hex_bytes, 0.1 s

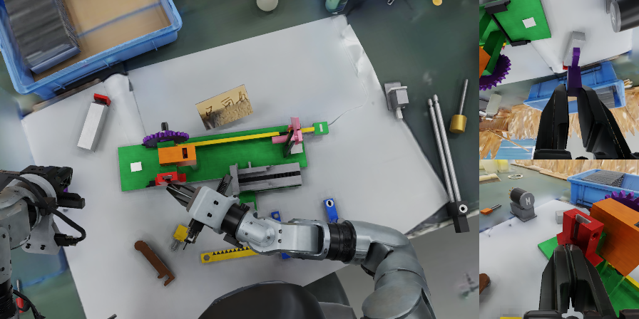R -109 727 80, -87 21 45, 45 0 89, 0. L -265 653 98, 2 88 47, -100 -2 7, 9. Camera 824, 0 98 18, 100 0 0

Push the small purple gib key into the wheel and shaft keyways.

800800800800800800FFF74679987B7F97BB7DEFFF
